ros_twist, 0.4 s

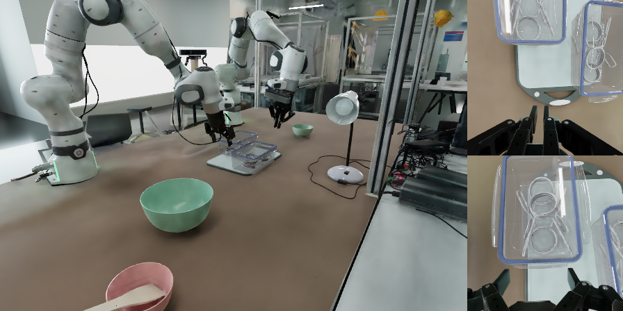R 348 -33 74, 0 31 -95, 100 -1 0, 88. L 514 182 141, -21 0 -98, -98 0 21, 13. Camera 1078 -961 465, -55 76 -36, 81 58 -1

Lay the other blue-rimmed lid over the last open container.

right_twist: {linear: {x: 0.001, y: 0.001, z: 0.001}, angular: {x: 0.00, y: 0.00, z: 0.00}}
right_gripper: {position: 0.088}
left_twist: {linear: {x: 0.000, y: 0.000, z: 0.000}, angular: {x: 0.00, y: 0.00, z: 0.00}}
left_gripper: {position: 0.014}
